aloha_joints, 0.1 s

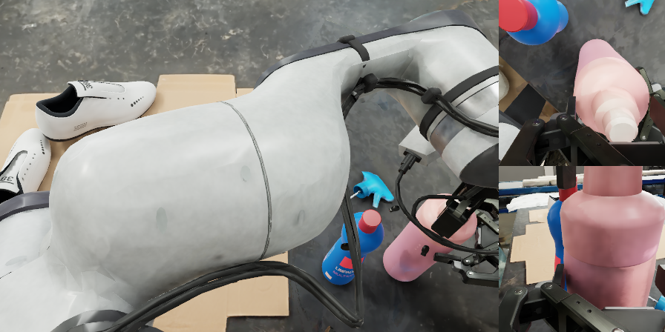R joints -16 14 -30 -149 67 86 16, 357 -327 181, 35 92 -16, 93 -36 -4, 88. L joints -33 40 -40 -74 24 106 64, 356 -322 260, -2 0 -100, 67 -74 -1, 74. Camera 125 0 855, 49 -4 -87, -8 -100 0
[-0.574, 0.692, -0.690, -1.297, 0.417, 1.842, 1.126, 0.83, -0.271, 0.239, -0.515, -2.604, 1.172, 1.500, 0.280, 0.99]

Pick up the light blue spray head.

[-0.586, 0.675, -0.702, -1.198, 0.408, 1.745, 1.119, 0.83, -0.272, 0.220, -0.515, -2.616, 1.165, 1.485, 0.280, 1.00]
